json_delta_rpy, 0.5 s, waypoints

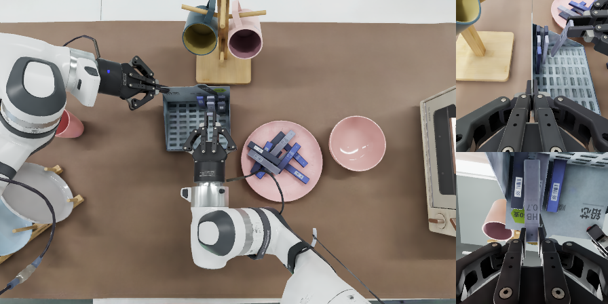R 611 40 130, 100 -1 -8, 0 99 -12, 18. L 683 157 132, 1 -77 -63, -100 -1 0, 3. Camera 439 -1 854, 12 0 -99, -1 -100 0

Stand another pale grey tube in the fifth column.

{"right": {"position": {"x": 7.9, "y": 5.2, "z": -9.0}, "rotation": {"roll": 1.3, "pitch": -0.4, "yaw": 0.0}, "grip": 0.00}, "left": {"position": {"x": -0.9, "y": 2.9, "z": -5.0}, "rotation": {"roll": 0.6, "pitch": 0.5, "yaw": -0.4}, "grip": 0.00}}
